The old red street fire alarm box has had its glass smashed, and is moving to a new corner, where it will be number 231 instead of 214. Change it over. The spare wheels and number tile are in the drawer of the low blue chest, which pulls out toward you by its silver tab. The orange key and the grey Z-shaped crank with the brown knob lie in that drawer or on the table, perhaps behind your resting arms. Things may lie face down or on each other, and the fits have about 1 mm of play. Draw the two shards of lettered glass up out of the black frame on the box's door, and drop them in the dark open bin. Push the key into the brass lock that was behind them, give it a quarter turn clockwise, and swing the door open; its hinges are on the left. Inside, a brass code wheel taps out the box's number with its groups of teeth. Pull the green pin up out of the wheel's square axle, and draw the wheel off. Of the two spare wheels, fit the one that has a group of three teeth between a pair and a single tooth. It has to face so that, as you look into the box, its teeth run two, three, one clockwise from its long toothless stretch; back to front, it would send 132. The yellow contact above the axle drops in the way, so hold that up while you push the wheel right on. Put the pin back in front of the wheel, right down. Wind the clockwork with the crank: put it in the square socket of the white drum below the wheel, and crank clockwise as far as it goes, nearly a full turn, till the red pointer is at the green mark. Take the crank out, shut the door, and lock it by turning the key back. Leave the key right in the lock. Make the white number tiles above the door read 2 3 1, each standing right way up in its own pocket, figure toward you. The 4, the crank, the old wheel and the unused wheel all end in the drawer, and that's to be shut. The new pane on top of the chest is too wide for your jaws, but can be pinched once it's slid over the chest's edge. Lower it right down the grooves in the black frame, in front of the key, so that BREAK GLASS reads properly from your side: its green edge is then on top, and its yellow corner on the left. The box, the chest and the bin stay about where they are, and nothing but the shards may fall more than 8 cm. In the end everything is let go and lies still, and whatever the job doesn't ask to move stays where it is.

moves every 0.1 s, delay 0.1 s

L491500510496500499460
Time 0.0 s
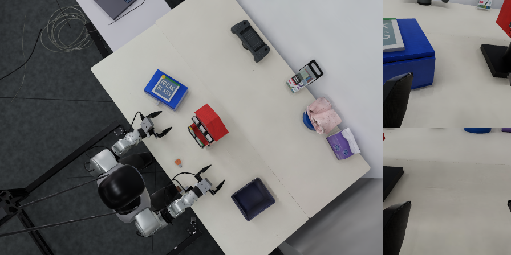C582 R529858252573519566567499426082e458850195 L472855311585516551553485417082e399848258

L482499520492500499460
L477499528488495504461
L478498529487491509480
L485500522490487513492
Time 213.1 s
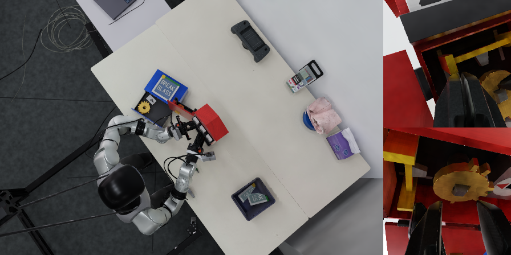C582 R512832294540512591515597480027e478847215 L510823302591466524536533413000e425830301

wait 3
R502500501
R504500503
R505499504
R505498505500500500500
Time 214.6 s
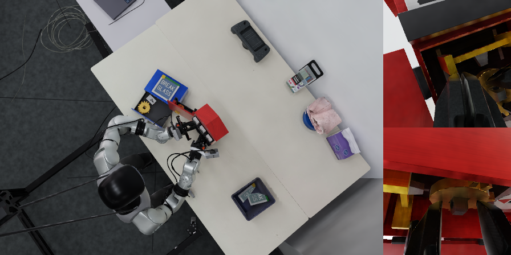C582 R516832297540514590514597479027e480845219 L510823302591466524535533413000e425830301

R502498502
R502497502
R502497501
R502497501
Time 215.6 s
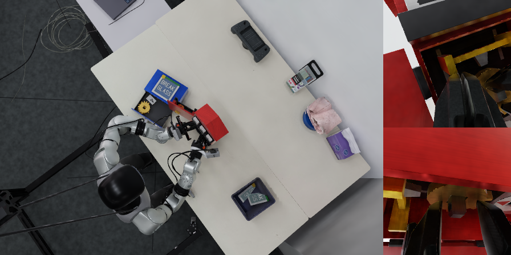C582 R516833298540515591514597478027e480845219 L510823302591466524535533413000e425831301

L500507500
L499509500
L494509499
L488509498
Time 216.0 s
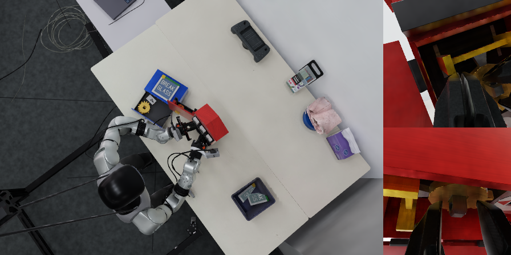C582 R516833298540514591514597479027e480845218 L509826302591465523535533413000e425831300

R495499497 L484508497
R491498493 L484507496
R488496491 L477508499498499500500
R487495491e486506497 L470510503497498500500
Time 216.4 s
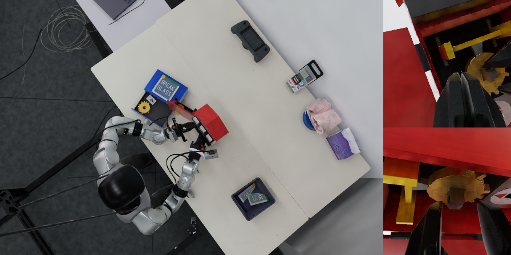C582 R514833295540515590514597478027e478846217 L503828301591466524536533413000e419832300

R488495492501501500500e486506498 L465511508496497501500
R490496492 L464510510495497501500
R493497493 L468509511495498501500
R494500495498496497500 L468508513494498501500
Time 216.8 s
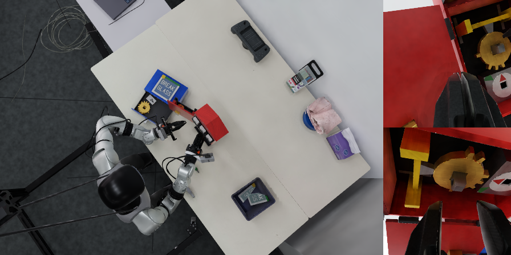C582 R511832292541514590513597478027e475848215 L491833305591469529538530413000e410830301

R495503495496492494500 L467509517494497501500
R496506495494489493500 L465510519493496502500
R495505495494487494500 L464510518493495501500
R496505495493487494500 L462510518494495501500e475491494
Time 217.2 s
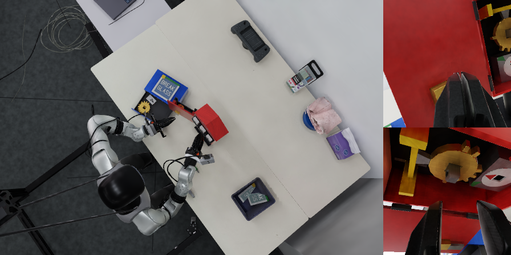C582 R510833290533518593525593473027e478847212 L479836310590473534541525412000e402826300

R496506495494488495500 L466509515495496501500e479492493
R497507493493487494500e510495495 L468506514496496501500
R497509492492485492500e512493495 L468505513496497502500
R498509490490484491500 L476505509497497502500
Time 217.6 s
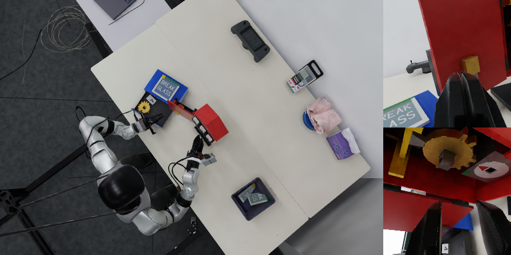C582 R508836288521525595538587469027e484844208 L467839314589476539544520412000e395823299

R497510490490483491500 L488503506498498501500
R497509490490483492500 L496503503
R496510490490484492500 L497504502
R496510490490484492500e513489501 L497504502
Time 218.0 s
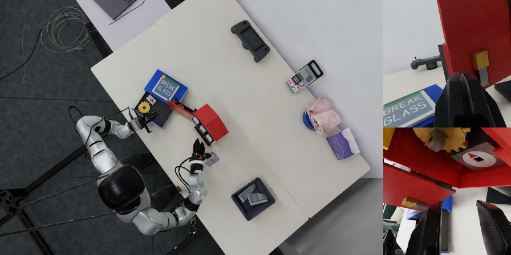C582 R508840284506536593556576467027e491840206 L465839315589476540545519413000e394821298

R496510490490483492500e511489504 L497504502
R499509489490484491500 L497504502
R501511487489485490500 L498503501
R501511487489485490500 L499502501
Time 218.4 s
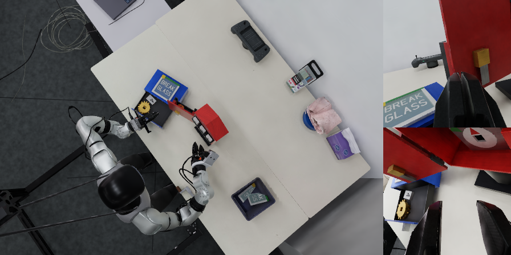C582 R506843281492548587571564472027e496835207 L464840315588477541545519413000e393821298

R500511488489485491500
R500511488489485491500
R500511488489485491500
R501512487489485490500
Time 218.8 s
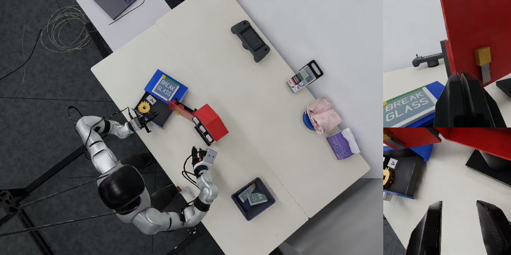C582 R504847277481560578584551481027e500828207 L464840316588478541545519413000e393821298

R502511487489486490500
R502511487489486490500e512474497
R502509488489486490500e511473498
R501510489489486490500
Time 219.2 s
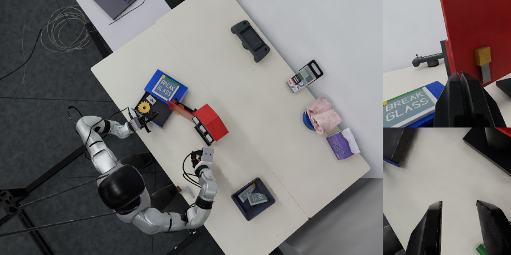C582 R504851273476573564593537492027e504821207 L464840316588478541545519413000e393821298

R500510490490485491500
R502509489490486490500
R504508489490486489500
R504508490490486489500
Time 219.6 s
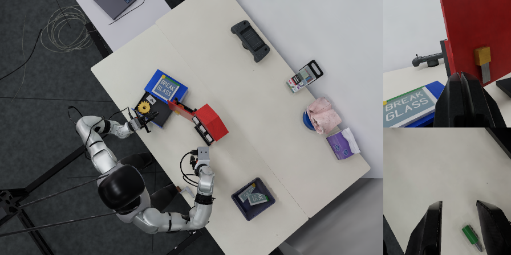C582 R502855269474584547596526508027e506814209 L464840316588478541545519413000e393821298

R505508490491486489500
R505507490491486489500
R505507490491486489500
R505506490491487488500
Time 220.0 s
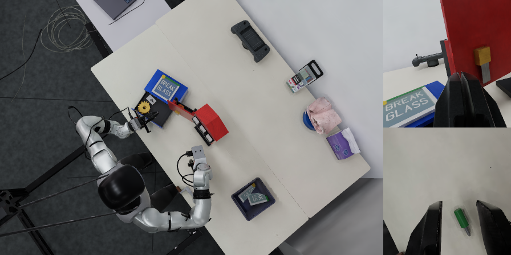C582 R502859265477592531596515525027e507810212 L464840316588478541545519413000e393821298

R505507491491487489500
R504506492491486489500
R504506493491486489500
R504505493492487489500
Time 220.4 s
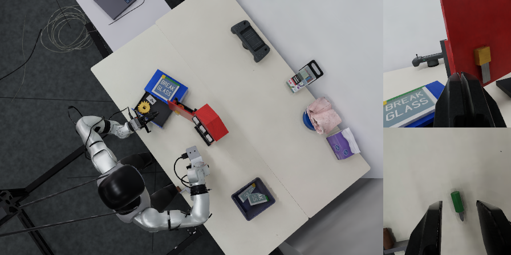C582 R502862260485598515591507542027e507806215 L464840316588478541545519413000e393821298

R504504495493489490500
R505503496495491492500
R505502498496492493500
R505501498496492493500
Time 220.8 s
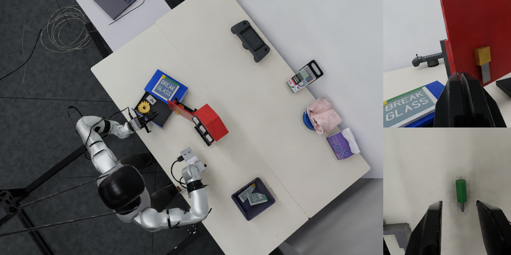C582 R502865257493600503584504554027e507805218 L464840316588478541545519413000e393821298

R504501499496492492500
R505500500497494494500
R505498503500498496500
R506496505502501498500
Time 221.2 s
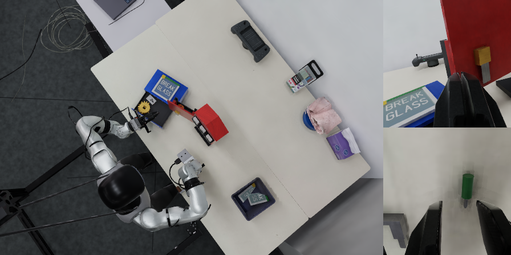C582 R502867255499600497579503562027e506804220 L464840316588478541545519413000e393821298

R505495506503502499500
R505495506503502499500
R505495506503502499500
R505495506502502499500
R504497504
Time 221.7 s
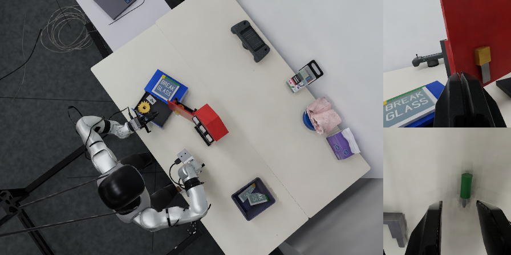C582 R502866256499600498578502562027e506804220 L464840316588478541545519413000e393821298

R502498502
hold
hold
hold
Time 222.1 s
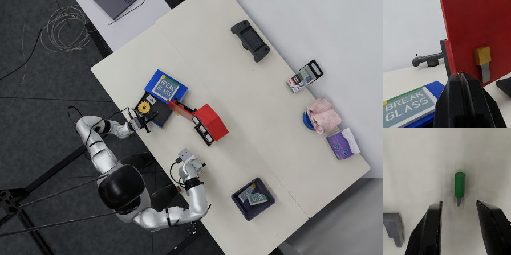C582 R503866256500600499579500561027e506804220 L464840316588478541545519413000e393821298

hold
R500505501
R501510501
R503513501
R504514500500501499500
R503514500
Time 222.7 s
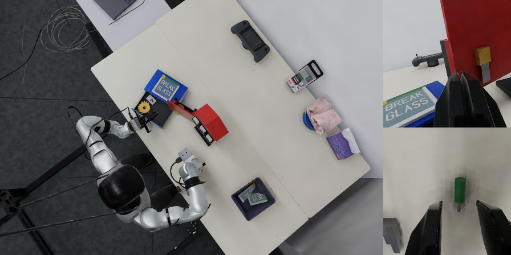C582 R503869257500600499579501561027e506806221 L464840316588478541545519413000e393821298

R502513499
R501511499
R501507499
R501507499
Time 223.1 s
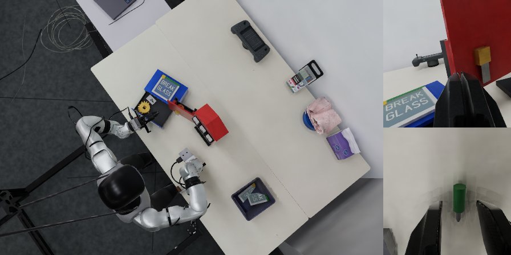C582 R503872257500600499580500560027e505808221 L464840316588478541545519413000e393821298

R500509499
R500510499
R500509499
R501506499
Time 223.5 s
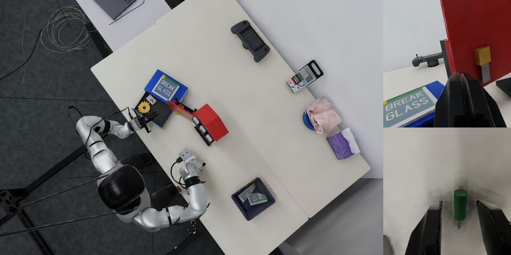C582 R503875257500600499580500560027e505810221 L464840316588478541545519413000e393821298

R500504499
R501502499
R500502498
R500502498
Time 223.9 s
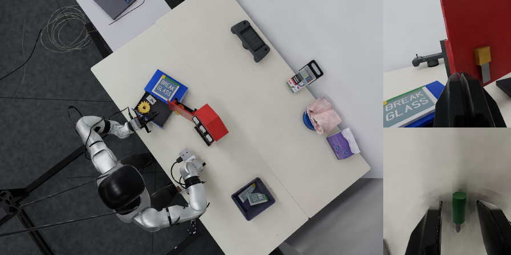C582 R503875257500600499580500560027e505810221 L464840316588478541545519413000e393821298

R500502498
R500502498
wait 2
R501501499500500500473
R501501499500500500473
R501501500500500499487
R501501499500500499491
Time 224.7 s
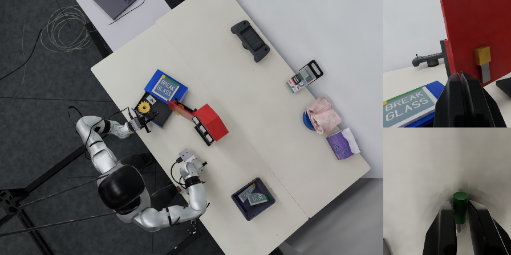C582 R503875257500600499580501561010e505810221 L464840316588478541545519413000e393821298

R501501499500500499491
R501501500500500499491
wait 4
R500492499
R500483499
R499476500
R497474501
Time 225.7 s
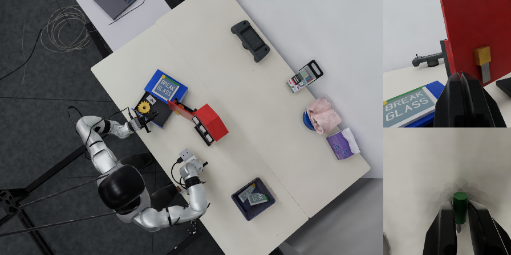C582 R505871257503600500579498561010e505808221 L464840316588478541545519413000e393821298

R496483500
R497492500
R497497500
R498497501
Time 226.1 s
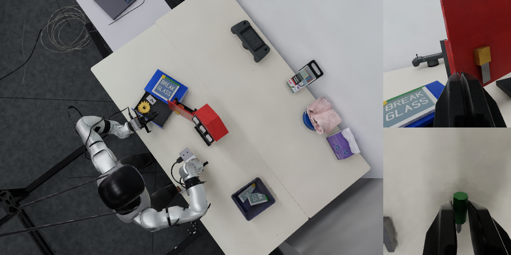C582 R504868257503600499579498561010e506805221 L464840316588478541545519413000e393821298

R498497501
R498497501
R499497501
R499498500
hold
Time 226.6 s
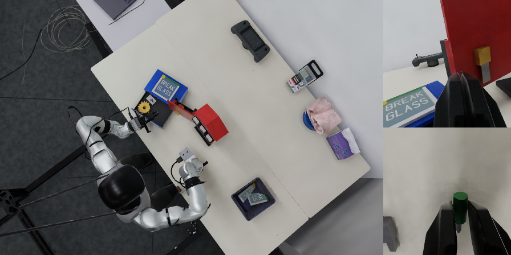C582 R504867257502600500579499561010e506805221 L464840316588478541545519413000e393821298

hold
hold
hold
R501494506507505499491
R503488511513509499491
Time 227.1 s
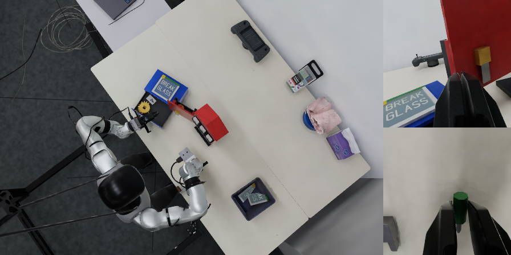C582 R504867257502600501580498560010e506805220 L464840316588478541545519413000e393821298

R503484514517512498491
R502483516518512498491
R502482517519513498491
R504480517519513497491
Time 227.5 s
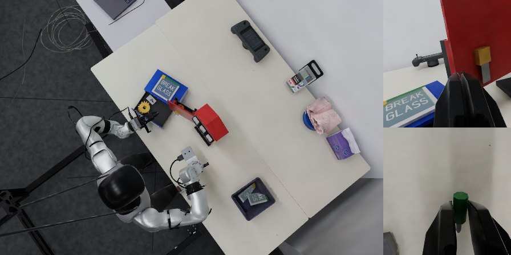C582 R505862262506598521588485544011e507809216 L464840316588478541545519413000e393821298

R504480517519513497491
R504479517519513497491
R503479517519513497491e496516498
R505479517519513497491e497511498
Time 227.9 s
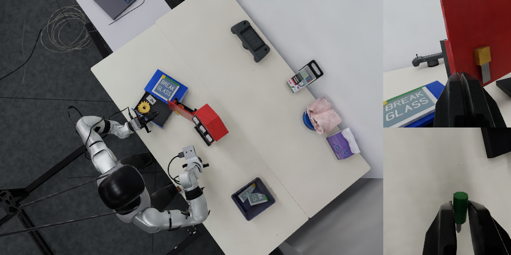C582 R507855268515590541593473524010e505816213 L464840316588478541545519413000e393821298

R501481515519512499491
R501483515519512499491
R501481516519513498491
R502480516518513498491
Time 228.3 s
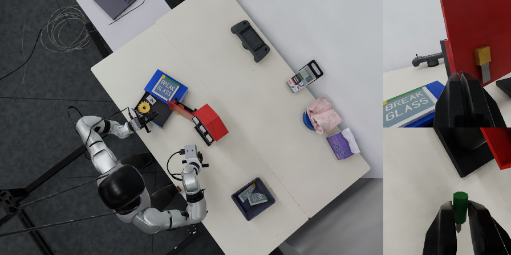C582 R508849273526577558594467502010e504821213 L464840316588478541545519413000e393821298

R502481514518512499491e496508499
R504482513518513498491e499504495
R502483514519513498491
R498485516518512499491
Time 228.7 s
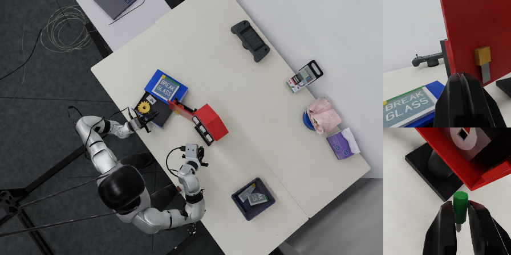C582 R510842278539562568592466479011e502825213 L464840316588478541545519413000e393821298

R500484515519512499491
R502482514519513498491e493511505
R505481514519514496491e492511506
R503482515519513496491
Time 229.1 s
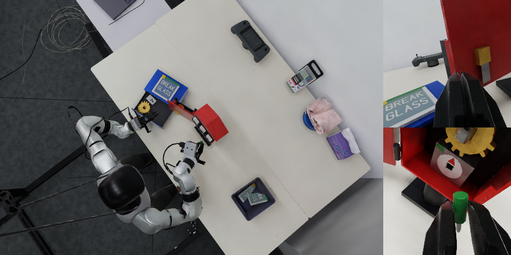C582 R511836283550546573586472459010e499829215 L464840316588478541545519413000e393821298

R502483514519513497491
R504482512519514497491
R503481513519514496491
R504482512518514496491
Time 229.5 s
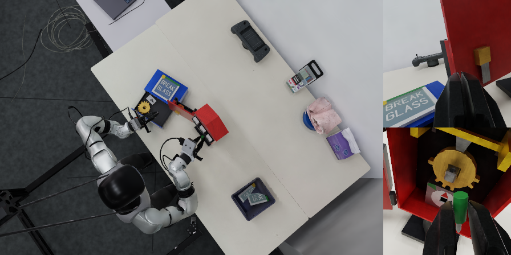C582 R512830289563528573578481440011e495833219 L464840316588478541545519413000e393821298

R504483512518514496491
R504483512518513497491
R503483512518513497491
R503482512519513496491
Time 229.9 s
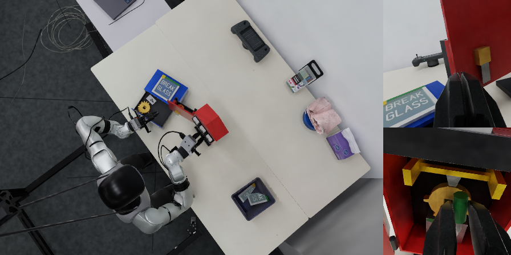C582 R514824293575511565566494425011e491835224 L464840316588478541545519413000e393821298

R501487508513509496491
R499493503506504497491
R496496501
R495497502
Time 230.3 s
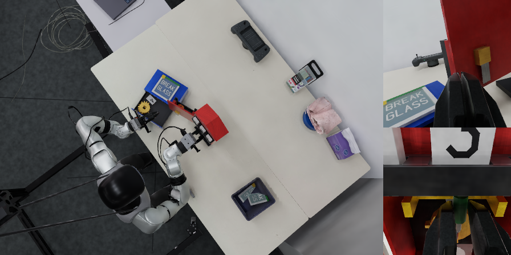C582 R515821295581503559559500419011e488835228 L464840316588478541545519413000e393821298

R495497502
R494498502
R496498501
R497498501
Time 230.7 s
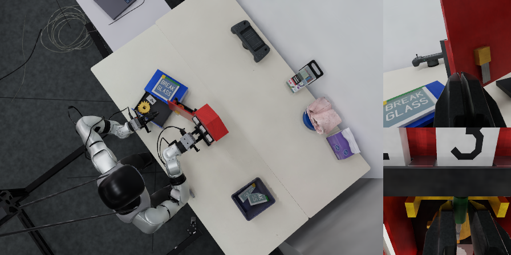C582 R515821295580502559559500420011e488835228 L464840316588478541545519413000e393821298

R498499500
hold
hold
hold
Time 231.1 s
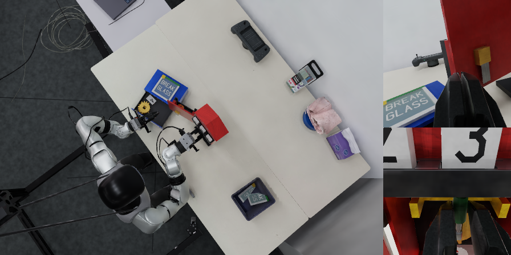C582 R514820295580502560560500420011e488835228 L464840316588478541545519413000e393821298

hold
R502502502
R503503503
R504505504501500500491
R504504504
